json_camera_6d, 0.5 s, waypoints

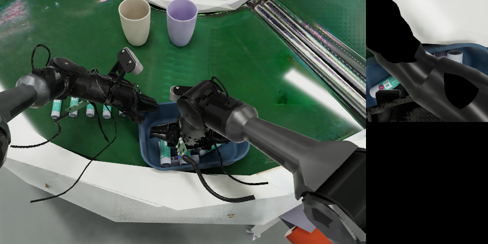R 9 51 733, -10 38 92, -99 -8 -8, 31. L -73 -40 770, 75 20 63, -41 -61 68, 3. Camera 730, 6 -47 -88
{"right": {"position": [0.009, 0.051, 0.733], "rotation": [-0.046, 0.920, -0.390, -0.993, -0.083, -0.079], "gripper": 0.031}, "left": {"position": [-0.073, -0.040, 0.770], "rotation": [-0.519, 0.769, 0.372, -0.415, -0.608, 0.677], "gripper": 0.003}}

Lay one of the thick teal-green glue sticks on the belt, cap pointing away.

{"right": {"position": [0.007, 0.057, 0.745], "rotation": [-0.043, 0.920, -0.390, -0.993, -0.081, -0.081], "gripper": 0.031}, "left": {"position": [-0.073, -0.040, 0.770], "rotation": [-0.519, 0.769, 0.372, -0.415, -0.608, 0.677], "gripper": 0.000}}
